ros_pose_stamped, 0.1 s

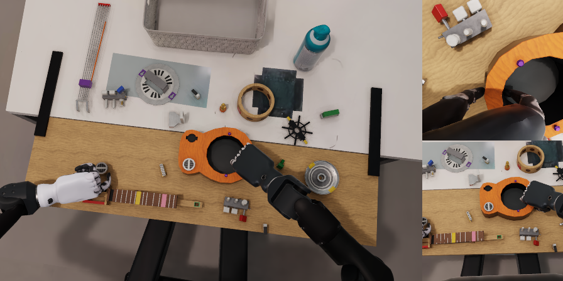R 433 -109 40, -1 1 -100, 49 87 1, 23, tips -16 95 167, -16 143 177, -33 104 137, -39 104 115, -53 104 115. L 369 286 36, 49 -6 -87, -13 -99 0, 46, tips 41 100 150, 42 170 146, 50 116 106, 63 116 91, 86 113 82. Camera 297 -33 1038, 20 3 -98, 14 -99 0
right_pose: {position: {x: 0.4331, y: -0.1089, z: 0.0405}, orientation: {x: -0.254, y: -0.967, z: -0.004, w: 0.004}}
right_gripper: {position: 0.0232}
right_thumb: {thumb_x: -0.0165, thumb_y: 0.0950, thumb_z: 0.1672}
right_index: {index_x: -0.0157, index_y: 0.1432, index_z: 0.1773}
right_middle: {middle_x: -0.0334, middle_y: 0.1042, middle_z: 0.1366}
right_ring: {ring_x: -0.0389, ring_y: 0.1044, ring_z: 0.1153}
right_little: {little_x: -0.0534, little_y: 0.1041, little_z: 0.1148}
left_pose: {position: {x: 0.3689, y: 0.2857, z: 0.0364}, orientation: {x: 0.964, y: -0.062, z: 0.257, w: 0.015}}
left_gripper: {position: 0.0459}
left_thumb: {thumb_x: 0.0415, thumb_y: 0.1002, thumb_z: 0.1498}
left_index: {index_x: 0.0420, index_y: 0.1699, index_z: 0.1458}
left_middle: {middle_x: 0.0500, middle_y: 0.1165, middle_z: 0.1064}
left_ring: {ring_x: 0.0626, ring_y: 0.1158, ring_z: 0.0911}
left_little: {little_x: 0.0856, little_y: 0.1133, little_z: 0.0820}

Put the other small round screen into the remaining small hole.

right_pose: {position: {x: 0.4330, y: -0.1087, z: 0.0405}, orientation: {x: -0.253, y: -0.967, z: -0.005, w: 0.004}}
right_gripper: {position: 0.0000}
right_thumb: {thumb_x: -0.0165, thumb_y: 0.0951, thumb_z: 0.1671}
right_index: {index_x: -0.0156, index_y: 0.1429, index_z: 0.1772}
left_pose: {position: {x: 0.3702, y: 0.2874, z: 0.0370}, orientation: {x: 0.964, y: -0.057, z: 0.258, w: 0.013}}
left_gripper: {position: 0.0435}
left_thumb: {thumb_x: 0.0415, thumb_y: 0.1001, thumb_z: 0.1498}
